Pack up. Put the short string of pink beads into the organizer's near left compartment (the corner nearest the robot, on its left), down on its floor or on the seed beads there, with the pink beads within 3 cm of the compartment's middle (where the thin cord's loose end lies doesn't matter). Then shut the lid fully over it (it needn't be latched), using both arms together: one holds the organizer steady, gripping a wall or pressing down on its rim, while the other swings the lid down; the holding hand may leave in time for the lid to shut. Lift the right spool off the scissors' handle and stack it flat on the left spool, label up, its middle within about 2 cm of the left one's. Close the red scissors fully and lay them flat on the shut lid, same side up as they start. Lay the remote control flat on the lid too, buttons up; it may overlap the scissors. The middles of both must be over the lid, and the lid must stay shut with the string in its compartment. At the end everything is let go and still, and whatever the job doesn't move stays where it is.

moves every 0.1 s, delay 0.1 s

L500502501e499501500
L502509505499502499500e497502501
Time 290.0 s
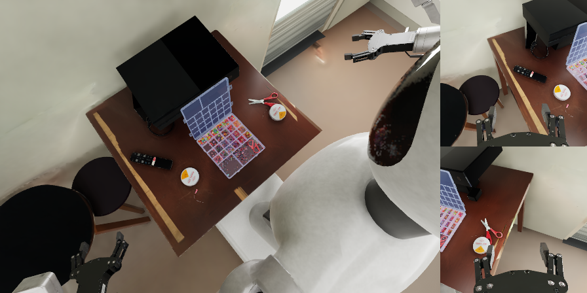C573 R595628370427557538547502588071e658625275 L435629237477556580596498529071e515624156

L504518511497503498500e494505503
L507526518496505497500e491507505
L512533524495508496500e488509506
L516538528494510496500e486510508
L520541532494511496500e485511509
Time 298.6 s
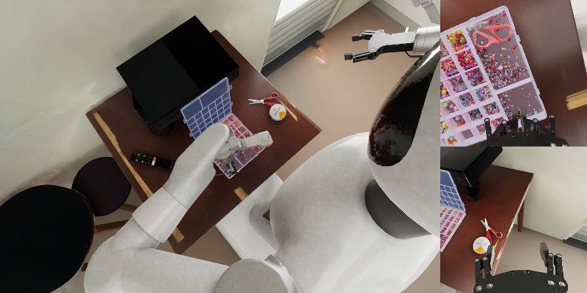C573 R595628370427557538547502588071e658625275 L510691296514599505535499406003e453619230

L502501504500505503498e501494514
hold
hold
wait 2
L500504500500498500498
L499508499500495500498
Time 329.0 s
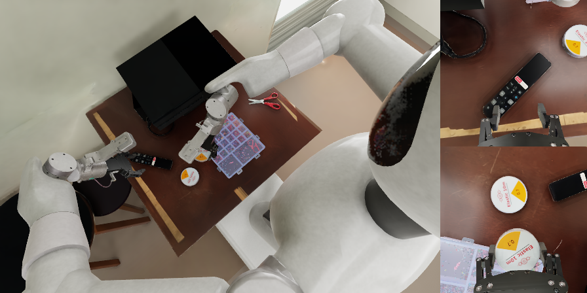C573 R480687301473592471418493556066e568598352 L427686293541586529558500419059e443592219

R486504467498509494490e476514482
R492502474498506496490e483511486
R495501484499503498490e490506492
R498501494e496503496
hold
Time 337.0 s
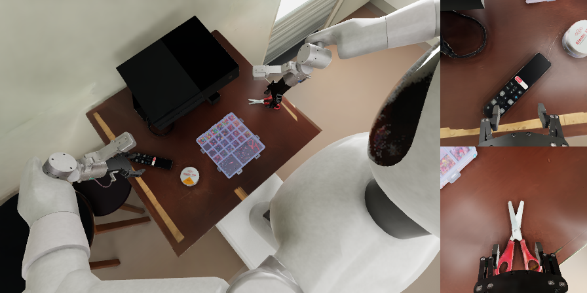C573 R547694364466594500496499600056e632582353 L427686293541586529558500419059e443592219

R502506496
R503506498
R501503500
R500503500
R499502500
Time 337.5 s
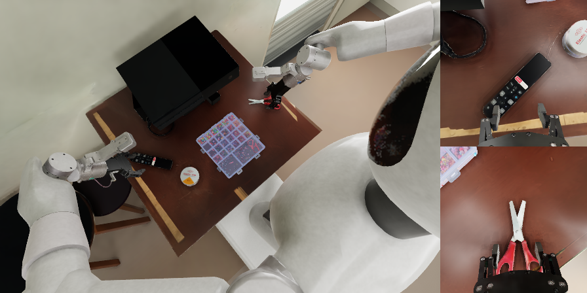C573 R548696364466594499496500600056e633585353 L427686293541586529558500419059e443592219

R499503500
R500503500e502505499
R500504500e502505499
R501505499
R501503499
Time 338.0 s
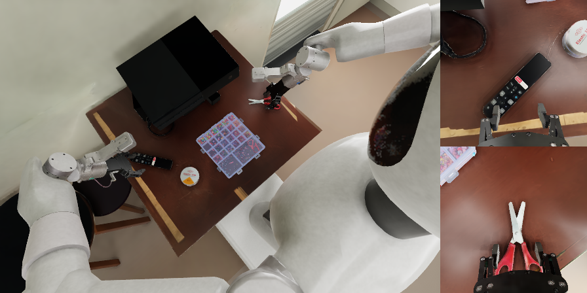C573 R548697364466594499496499600056e633586353 L427686293541586529558500419059e443592219

R499502499
R499503499
R499503500
R499503500
R500500500
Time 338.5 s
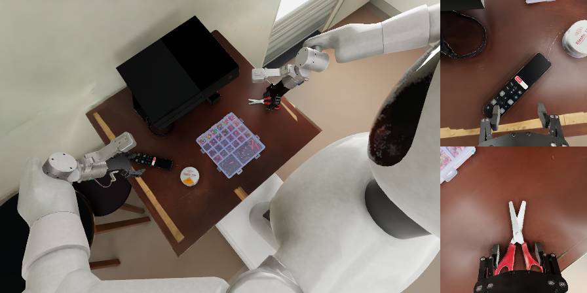C573 R547698364466594499496499600056e633586353 L427686293541586529558500419059e443592219

R500500500
hold
hold
R501500499500500500489
R501500498499500500489
R501500498499500500463
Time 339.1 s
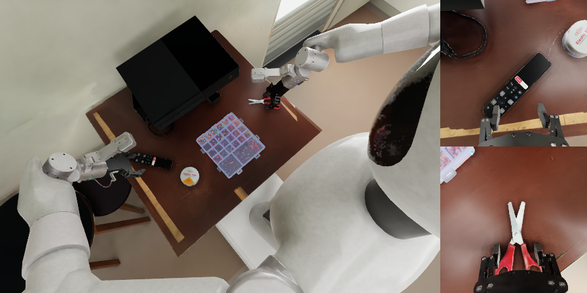C573 R547698364466594499496499600050e632586353 L427686293541586529558500419059e443592219

R501500499500500500469
R501500500500501500479
R501500499500501500488
R500500499500500500488
R500500500500500500488
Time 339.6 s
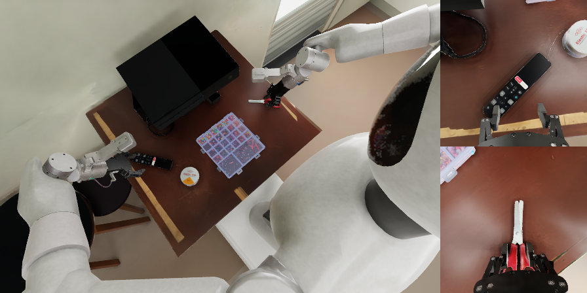C573 R548698364466594499497500600029e633586353 L427686293541586529558500419059e443592219

R500499500
R500497499
R498489496
R495481493
R490474490
R489472488
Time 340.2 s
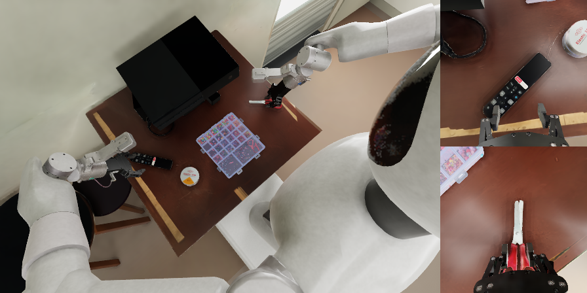C573 R547693360467594498497501600029e635585352 L427686293541586529558500419059e443592219

R491478491
R493484495
R496492499
R497496501
R499498502
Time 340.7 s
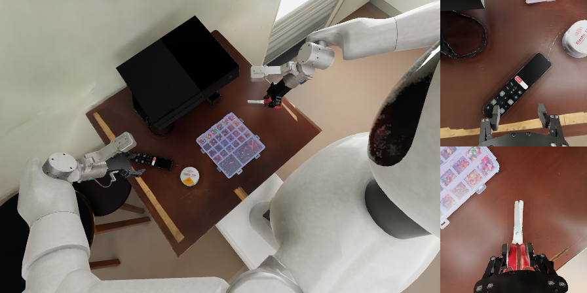C573 R545687357466594498497500600029e636584351 L427686293541586529558500419059e443592219

R499498502
R498498502
R498498501
hold
hold
hold
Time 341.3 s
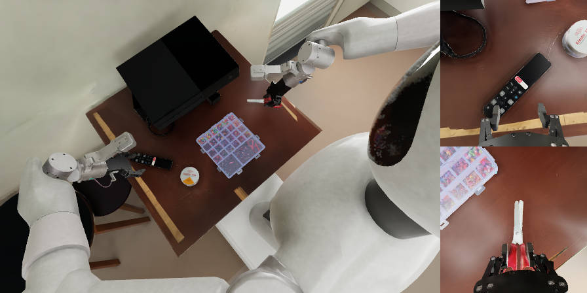C573 R545686357466594499497500600029e633585352 L427686293541586529558500419059e443592219

hold
R494501492500497500490e494501504
R478504471501490498490e477505512
R461507440501482497490e455513521
R451508410499477498490e440523522
R454506395498475500490e436530517
R464502400497477502490e443532509
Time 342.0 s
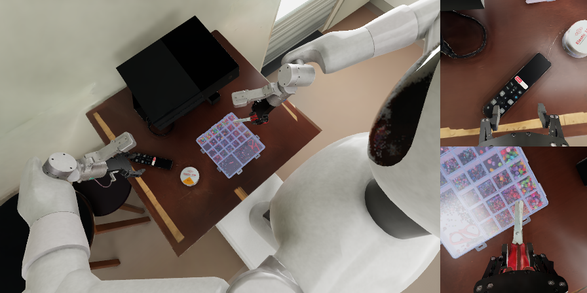C573 R529687334469595494473497596029e620589357 L427686293541586529558500419059e443592219

R479499428496485501490e462524503
R493500466497494500490e483512500
R499501490
R501502498
R501502498
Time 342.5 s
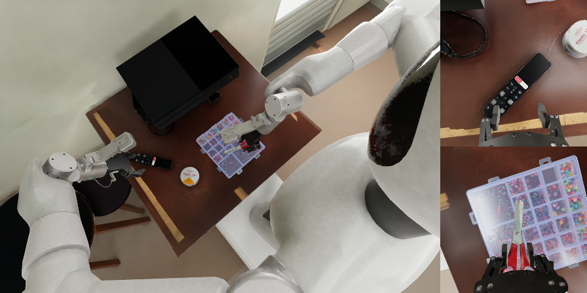C573 R521687311469594486457499590029e606597359 L427686293541586529558500419059e443592219

R501502498
R501501498
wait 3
R500506500
R500511500
R501512500
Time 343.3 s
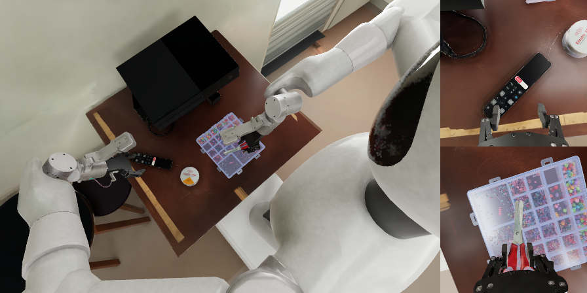C573 R521689311469594486457500590029e605597359 L427686293541586529558500419059e443592219

R501510499
R501508500e495497501
R501506500e495495501
R499502504
R498501503
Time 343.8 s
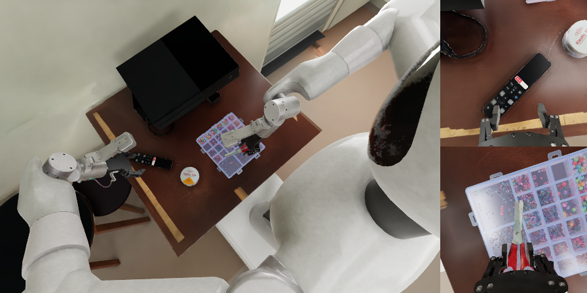C573 R521692310469594485457501590029e604598359 L427686293541586529558500419059e443592219

R498501503501500500514
R499500502501500500513
R499500502500500500510
hold
R500500502
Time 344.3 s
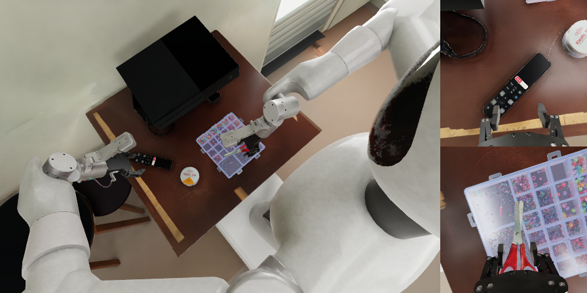C573 R521693310470594485457501590041e603598359 L427686293541586529558500419059e443592219

R500499502
hold
R500498501
R500496500
R503489502500499500500
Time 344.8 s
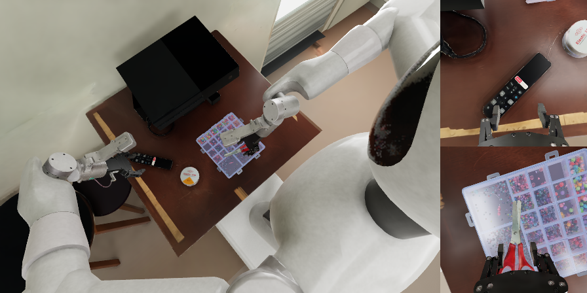C573 R521692311469594485457500590041e604597359 L427686293541586529558500419059e443592219

R505483504
R513476513500497502500
R521470519500495502500
R530466529500494502500e549463492
R533464533500493502500e556465484
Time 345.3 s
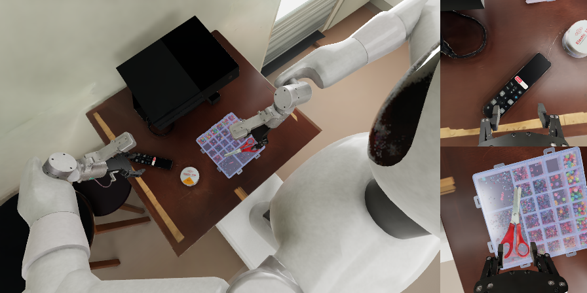C573 R530681316470593481449501586041e618588357 L427686293541586529558500419059e443592219

R534462537500494502500
R534462536500494503500
R530466532500495503500
R525470527500496503500
R516480519
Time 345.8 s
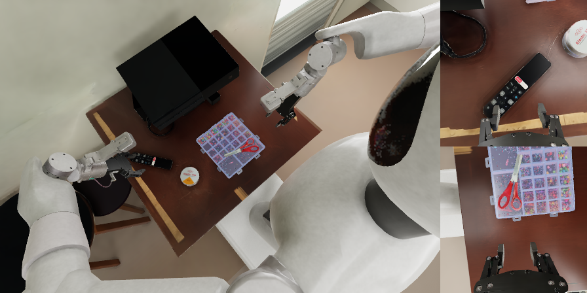C573 R547664331471592476438501578041e641580347 L427686293541586529558500419059e443592219

R509488513500500501500
R504494505
R501497503
hold
hold
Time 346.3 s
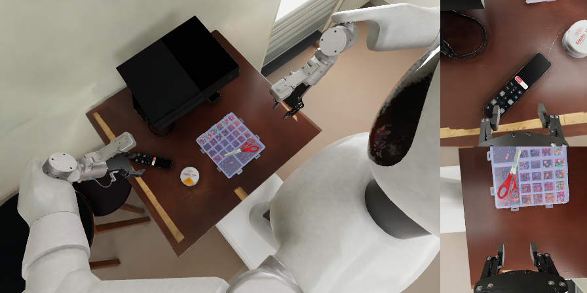C573 R550661334470592476437500578041e647581343 L427686293541586529558500419059e443592220

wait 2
L502501501500503501500e500499503
L507504505500512503500e501498514
L512508509500523506500e502497528
L516509511500531508500e505495539
L515507510499536508500e508493544
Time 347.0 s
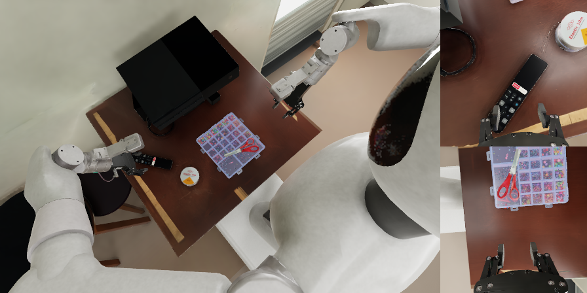C573 R550661334470592476438500578041e647581343 L431688296542589520538503408059e444592227

L510503508498537508500e511493546
L505500505497534508500e512492541
L501497503497528507500e512492532
L499497502497517505500e508495520
L498499501499506503500e504498508
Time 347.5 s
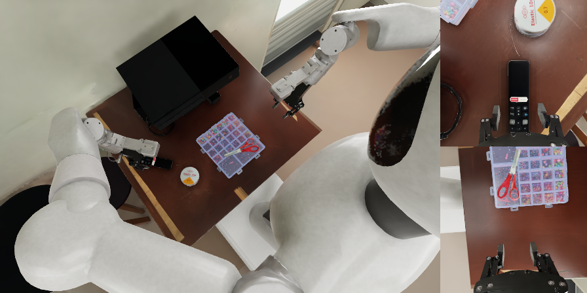C573 R550661334470592476438500578041e647581343 L435688299534594493480501402059e449588246

L498500499
hold
hold
hold
L500503498
L500505499
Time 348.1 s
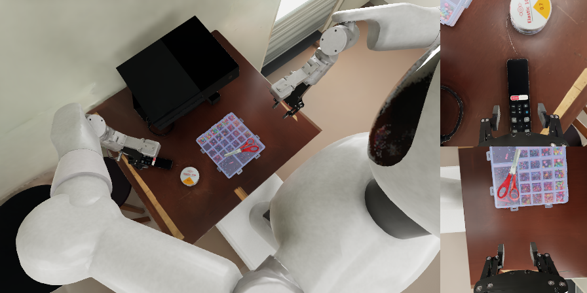C573 R550661334470592476438500578041e647581343 L435688299533594493479500402059e449588247

L502510498
L502513498
L502514498e501515499
L502514499e501516499
L503512500
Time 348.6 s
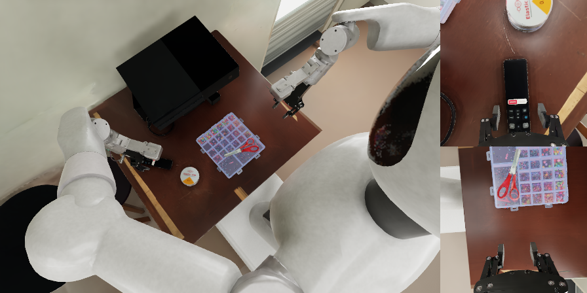C573 R550661334470592476438500578041e647581343 L435693298533594493478500402059e450591247

L501511500
L500507501
L501503501
L501501501500500500466
L501500502500500500466
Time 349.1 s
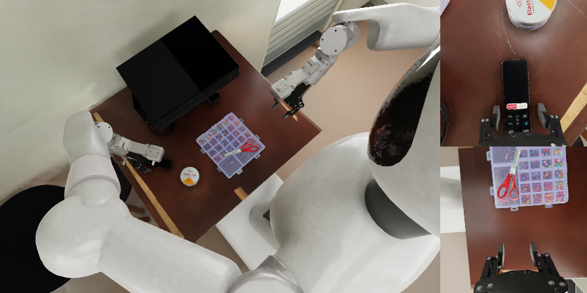C573 R550661334470592476438500578041e647581343 L435697298533594493479500402050e450594247

L501500502500500500476
L501500501500500499490
L500500500500500499489
L500501500500500500489
L501499500
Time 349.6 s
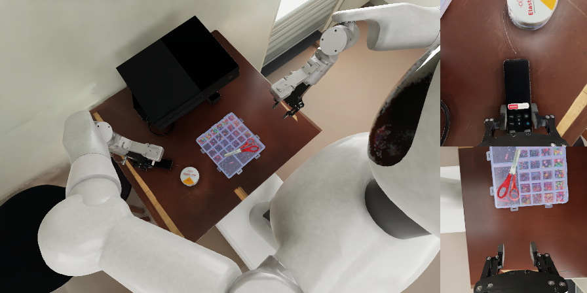C573 R550661334470592476438500578041e647581343 L435697298533594493479500402037e450594247

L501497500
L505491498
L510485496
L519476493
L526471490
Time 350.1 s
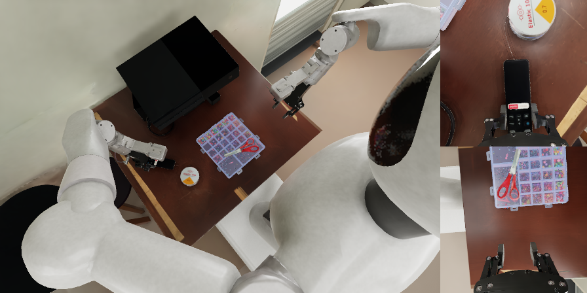C573 R550661334470592476438500578041e647581343 L441692297533594492479499402037e448588242

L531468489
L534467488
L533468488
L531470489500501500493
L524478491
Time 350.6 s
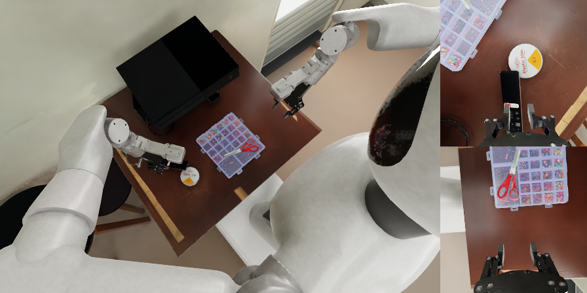C573 R550661334470592476438500578041e647581343 L458677291533594493479500402027e445575231

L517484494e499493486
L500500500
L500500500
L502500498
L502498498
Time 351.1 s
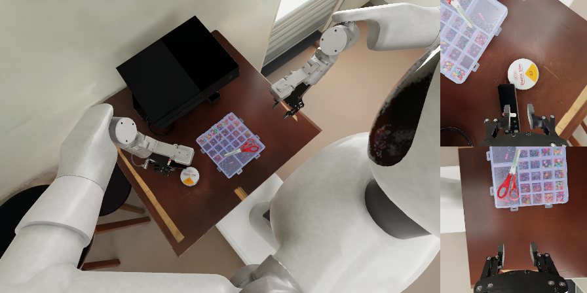C573 R550661334470592476438500578041e647581343 L462674290533594492478500402027e445573227

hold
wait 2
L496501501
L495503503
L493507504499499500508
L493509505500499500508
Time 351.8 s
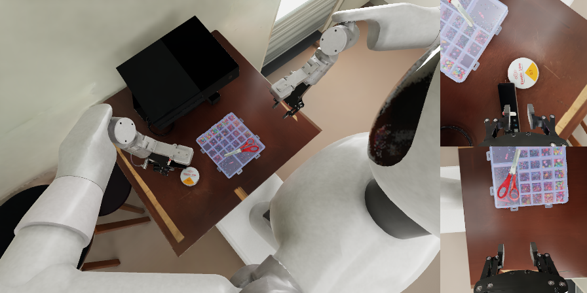C573 R550661334470592476438500578041e647581343 L460675290533594492479499402028e445573228

L492509506500499500511
L492509505500499500507
L495506504500499500505
L496505503500499499507
L495505504500499499506
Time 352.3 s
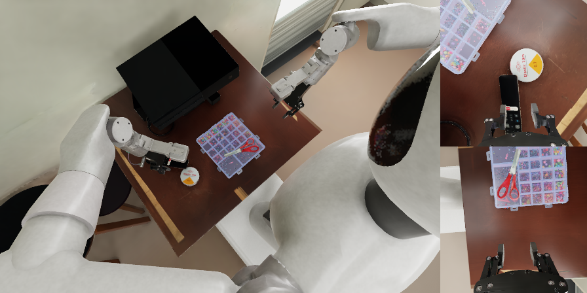C573 R550661334470592476438500578041e647581343 L456678292533594493481499402040e445576231

L495506505500499500505
L498504504
L498503503500500499507
L497503503500500499506
L497504503
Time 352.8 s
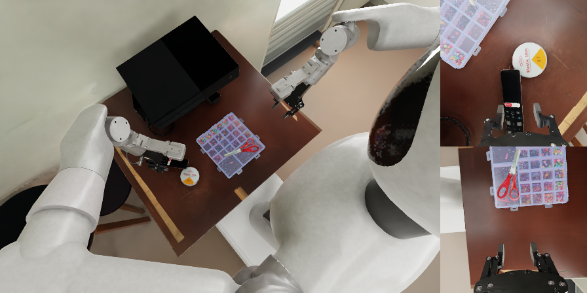C573 R550661334470592476438500578041e647581343 L454681294533594493483499402050e445577233

L498504503
L498503503
L499502503500500500506
L499502502500499500506
L498503502500499500505
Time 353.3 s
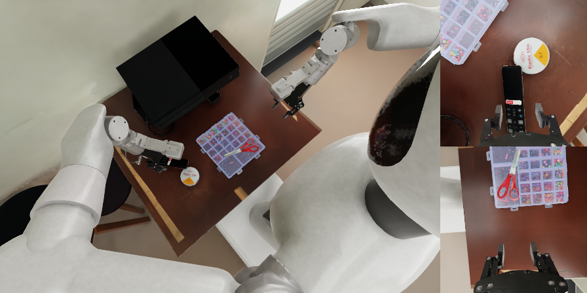C573 R550661334470592476438500578041e647581343 L453682295533594493483499401055e445579234

L498503503
L499502503
L499502503
L499502502
L499502502
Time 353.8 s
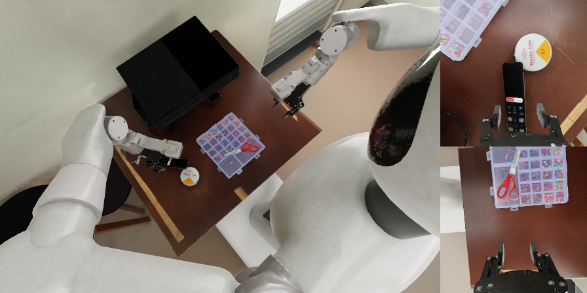C573 R550661334470592476438500578041e647581343 L451683295533594493484499401056e445580235

L499502503
L500502503
L500501503
L499501502
L499502502501499499500
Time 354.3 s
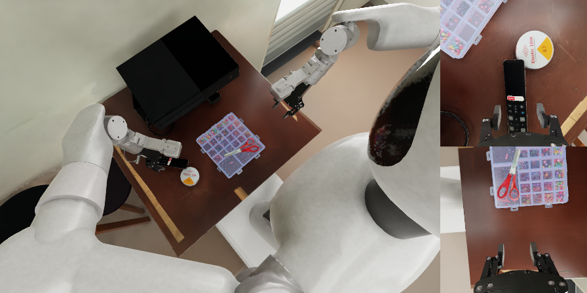C573 R550661334470592476438500578041e647581343 L450684296533594493484499401056e446580236

L500502502
hold
hold
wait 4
L500503501497501501500
L500505501494501501500
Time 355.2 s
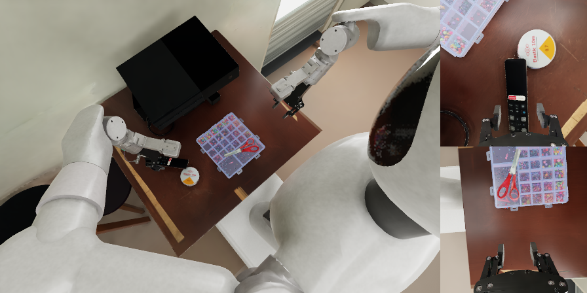C573 R550661334470592476438500578041e647581343 L450685297533594493484498401056e447582239

L501510500489502502500
L499513500486502504500
L501514501487502504500
L500514500489502503500
L500514497494501502500
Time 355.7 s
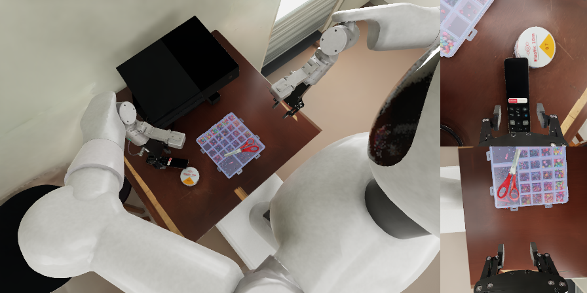C573 R550661334470592476438500578041e647581343 L450690297528592474482478404056e451587250

L501513496
L500509495
L500507496
L499504497499500500470
L499502498499500500470
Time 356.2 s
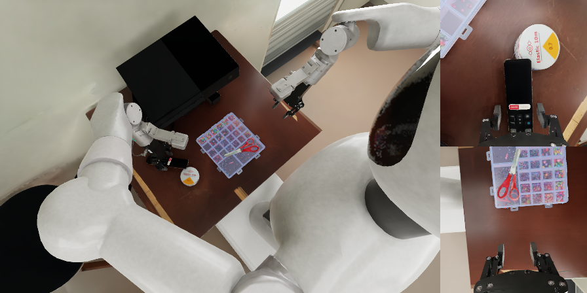C573 R550661334470592476438500578041e647581343 L451694296528592472482477404048e453590253

L499500499499500501479
L500500499500500501489
L500500499500500500489
L498500498500500500489
L498499498
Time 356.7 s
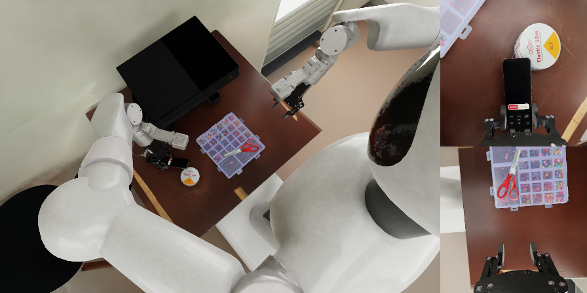C573 R550661334470592476438500578041e647581343 L451694297528592472482477404038e453590253

L500497499
L500490500
L500484500
L504476500
L509470499e496473493
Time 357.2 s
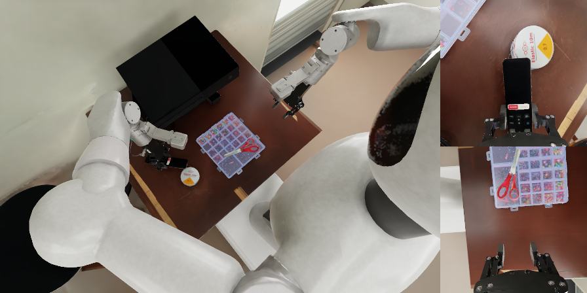C573 R550661334470592476438500578041e647581343 L451689295528592472482476405038e451585251

L519466497e496467490
L524466493
L529469492
L530471493
L524478495
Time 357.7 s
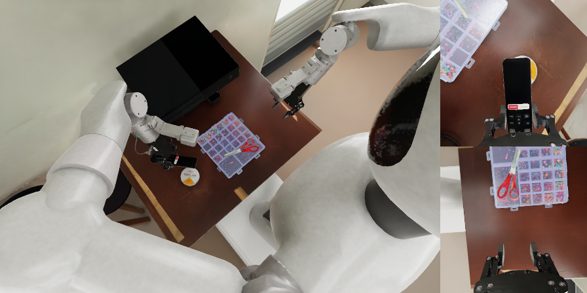C573 R550661334470592476438500578041e647581343 L462675293528592472482476405038e450573246

L517484498
L508492499
L503497501
hold
hold
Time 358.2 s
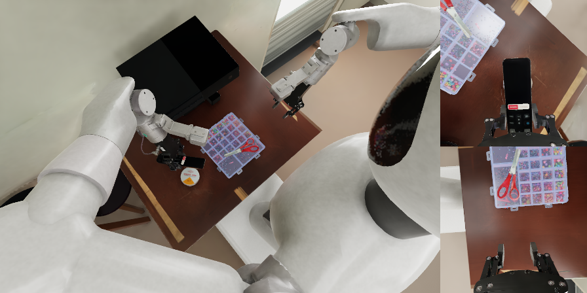C573 R550661334470592476438500578041e647581343 L468670291528592472482476405037e450568243

L505500504501499500490e501500501
L516502514503494498490e501501504
L530505526506489496490e502502507
L540507536508485495490e503504510
L547508542508481495490e504505513
L548509545508478496490e506505515
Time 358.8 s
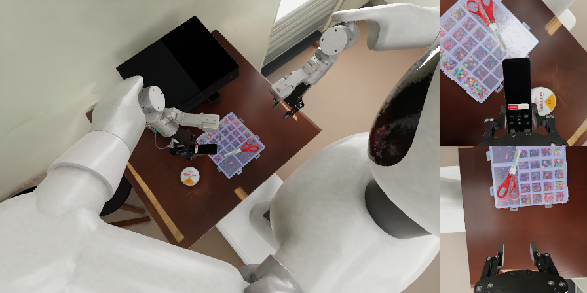C573 R550661334470592476438500578041e647581343 L483672306538592490504488401038e451570247

L545510543507477498490e506506515
L539511538505476501490e507507516
L533513530502476503490e507507516
L525515519500478506490e508508516
L518516509498482508490e508508515
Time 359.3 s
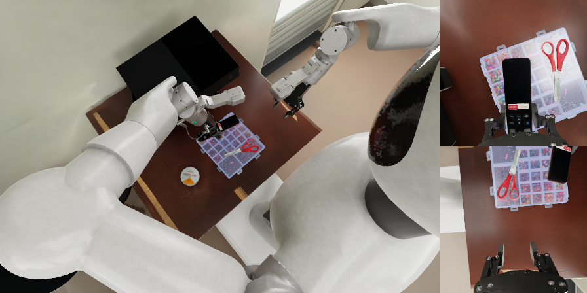C573 R550661334470592476438500578041e647581343 L499679325532593514548497412038e454573254

L513515499496486509490e508507514
L509514493495489509490e507506512
L506511490495492509490e506506510
L504507491496495507490e505504507
L504504494498498504490e503502504
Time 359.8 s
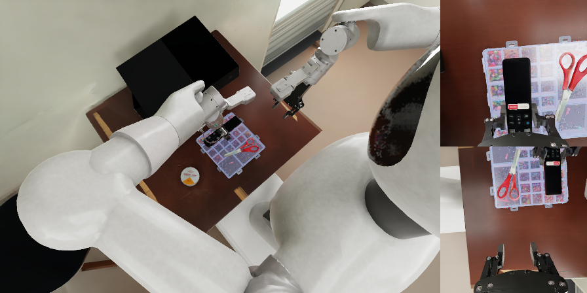C573 R550661334470592476438500578041e647581343 L502685322515598512565499424038e457575259

L502501497e501501502
L502500499
hold
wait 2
L501505500
L501510500
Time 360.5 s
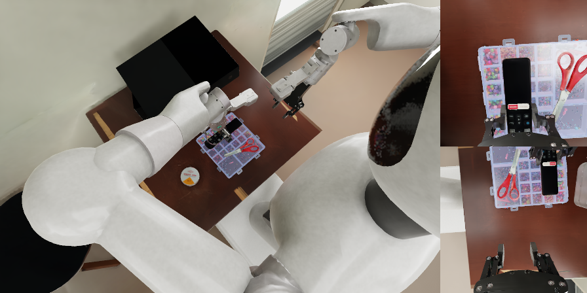C573 R550661334470592476438500578041e647581343 L503686321513599511565500424038e458576260

L500511500
L499510500
L499508500
L500507500
L499504501
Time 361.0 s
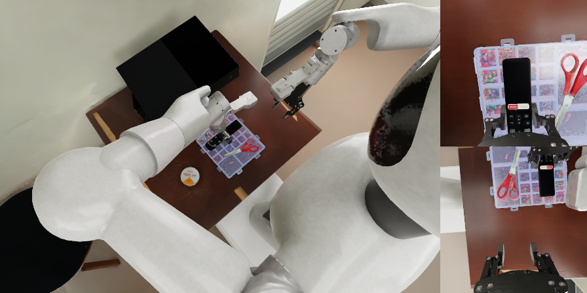C573 R550661334470592476438500578041e647581343 L503690321513599511565500424038e458579261

L499503500
L499502500500500500514
L500501500500500500514
L500500500500500500512
L500501500
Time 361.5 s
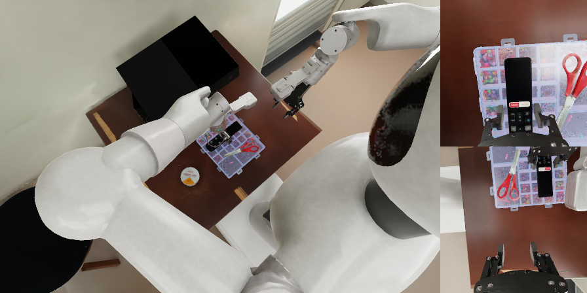C573 R550661334470592476438500578041e647581343 L503691321513599511565500424050e458579261

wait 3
L500498500
L500496500
L499489499
L498484497501500499500
L493474493503499497500
